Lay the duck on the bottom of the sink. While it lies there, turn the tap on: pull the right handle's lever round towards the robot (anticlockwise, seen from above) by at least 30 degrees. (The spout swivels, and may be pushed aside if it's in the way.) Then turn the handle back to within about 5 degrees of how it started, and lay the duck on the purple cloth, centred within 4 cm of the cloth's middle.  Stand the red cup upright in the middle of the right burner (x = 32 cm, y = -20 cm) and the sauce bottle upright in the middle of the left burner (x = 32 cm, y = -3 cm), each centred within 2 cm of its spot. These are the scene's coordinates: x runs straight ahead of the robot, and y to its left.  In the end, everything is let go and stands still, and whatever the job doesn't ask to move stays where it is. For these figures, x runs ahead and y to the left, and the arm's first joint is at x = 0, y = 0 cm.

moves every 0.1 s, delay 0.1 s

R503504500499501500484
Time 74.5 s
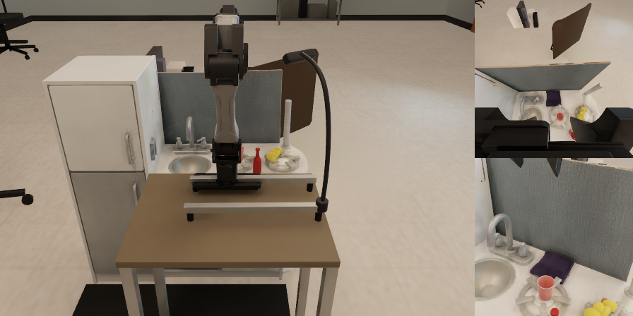C529 R494600578498570572600502500073

R506509499497502501484
R515521498493504501493
R524534497490506502508
R534555495483509503500
R538574492477510505500
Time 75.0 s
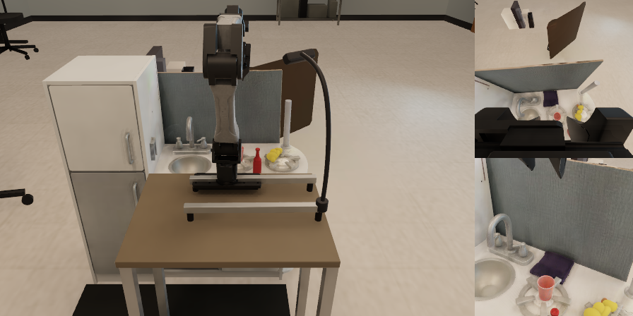C529 R500601578503570571600503494057

R542589488472510506500
R543591486472510507500
R543588486473510507500
R542584487475509507500
R538577487477508506500
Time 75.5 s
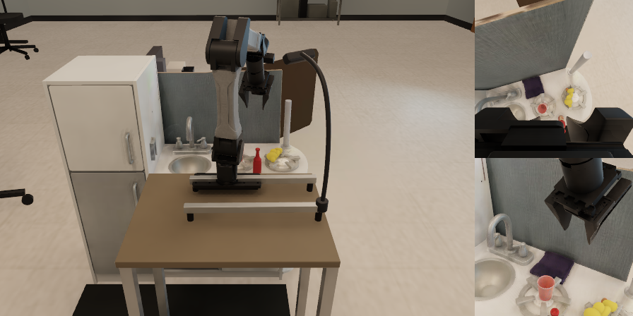C529 R521633575509591541596503471056

R535569488480507506500
R530553493484506504500
R528541497488505502500
R520529498491503501500
R515523495493502500500
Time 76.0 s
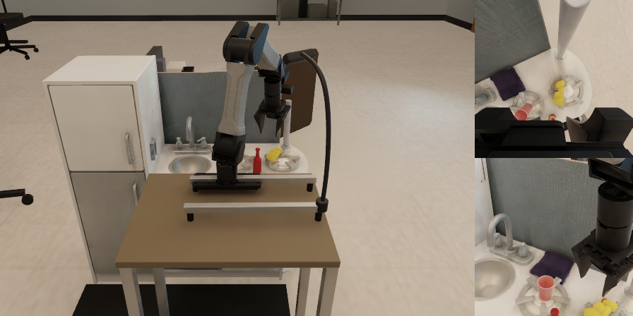C529 R531652573506597522592503461056

R509517493494501500500
R506513492495500500500
R504512493495500500500
R504511493495499500500
R504512493495499501500
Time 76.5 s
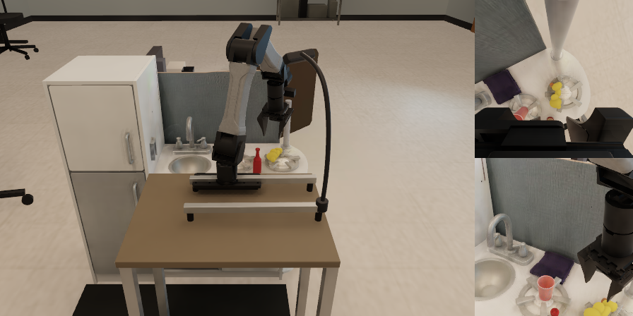C529 R533654573507598521592502460056

R503512492495500501500
R502511492496500501500
R501506494
R499503496
R498502496
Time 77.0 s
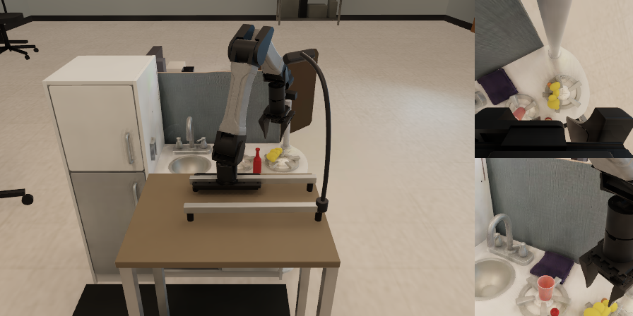C529 R534657572506598518592501460056

R498502496
R498502496
R498502497
R498502497
R498502497
R498502497
R498502497
R499501498
hold
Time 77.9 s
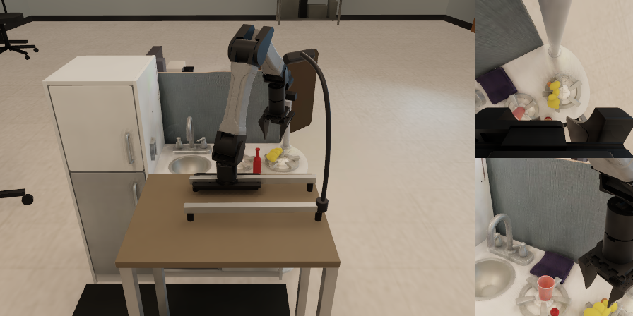C529 R534657571506598517592501460056

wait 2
R500515500500502500500
R500528501500504500500
R500536502500505500500
R502527504501505499500
R504519509503506498500
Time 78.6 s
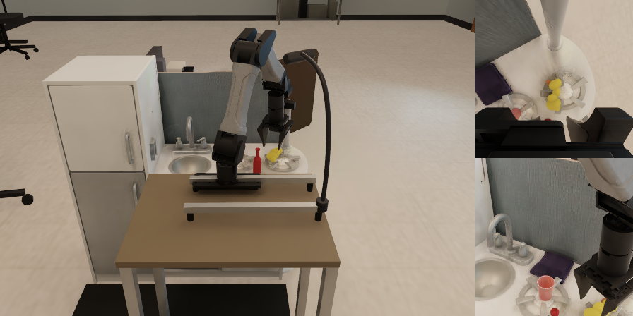C529 R532667568504599512591501459056

R506514513505506497500
R506516513505506497500
R504516509503505498500
R503514507503505499500
R503511508503505498500
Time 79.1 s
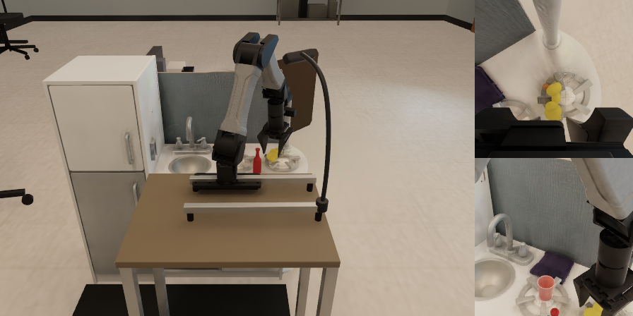C529 R533673569505599513590501456056

R503509508503505498500
R503509508503504498500
R502510507503504499500
R502508506503504499500
R502505506502503499500
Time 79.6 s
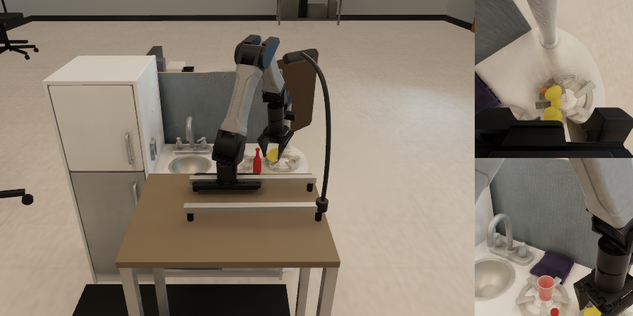C529 R533676570506599514589501454056

R502502506502503499500
R502501507502503499500
R503500507503503499500
R503500507503503499500
R503500506502502499500
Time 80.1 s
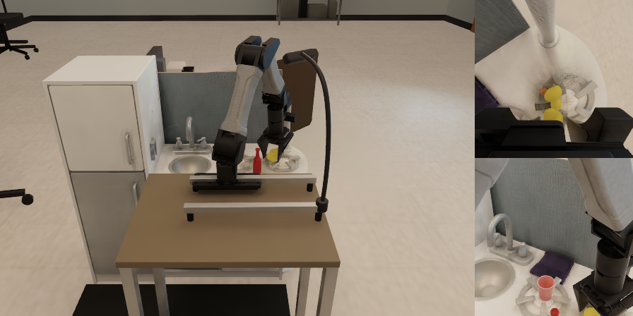C529 R533677570507599514588501453056

R502500504
R501500503
R501499503
R501498503
R501498503
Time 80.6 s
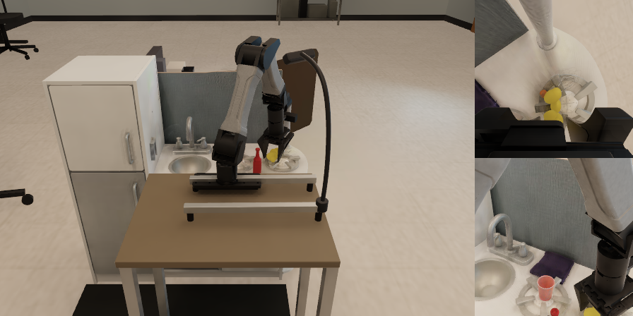C529 R534677571507599515587501451056

R501498503
R501498503
R501498503
R501499502
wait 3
R500500499500500500460
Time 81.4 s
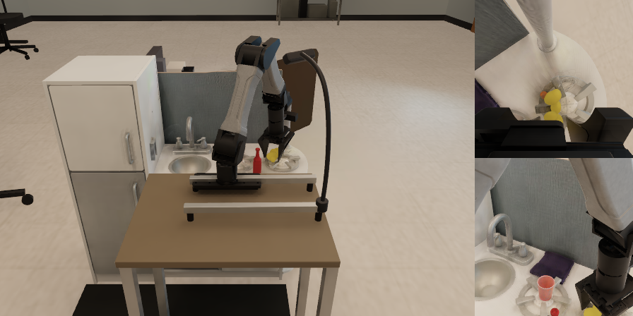C529 R534677571508598516587501451056

R500500499500500500460
R500500499500500500472
R500500499500500500488
R500500499500500500489
R500500499500500500489
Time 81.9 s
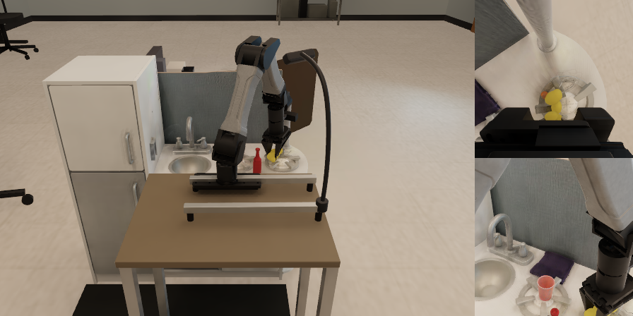C529 R534677571508598515587501451026

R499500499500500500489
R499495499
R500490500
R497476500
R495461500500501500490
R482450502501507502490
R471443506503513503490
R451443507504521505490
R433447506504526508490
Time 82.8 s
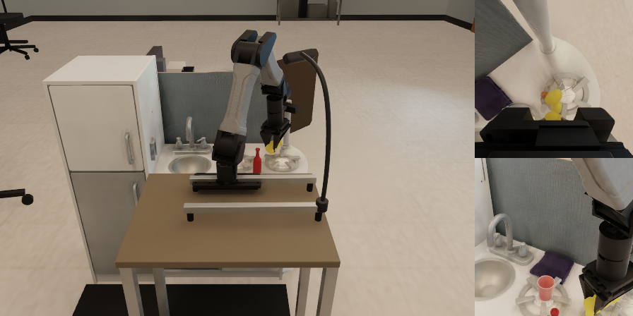C529 R531666572508598516583503444026

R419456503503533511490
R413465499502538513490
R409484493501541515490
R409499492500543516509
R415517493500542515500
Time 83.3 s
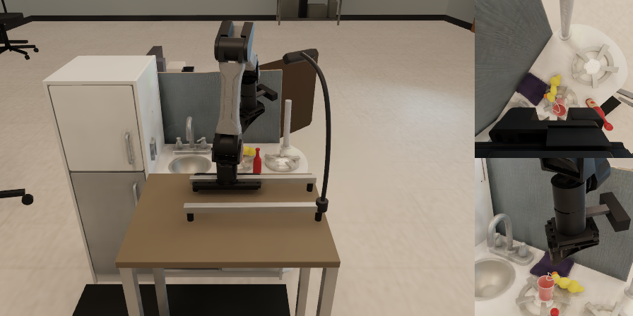C529 R497654576504598521554516417015

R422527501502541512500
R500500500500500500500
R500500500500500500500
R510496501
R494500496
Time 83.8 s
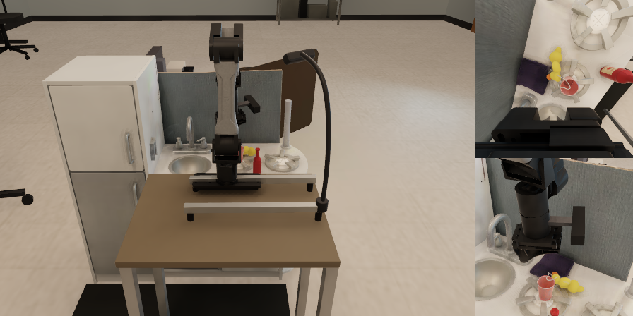C529 R486658575503598519537517409013

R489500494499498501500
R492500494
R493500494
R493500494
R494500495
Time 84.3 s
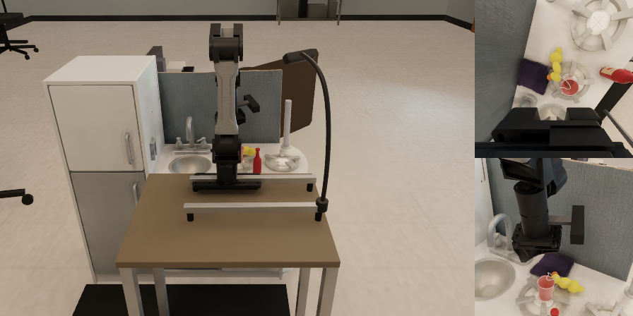C529 R484658575503598519538516409013

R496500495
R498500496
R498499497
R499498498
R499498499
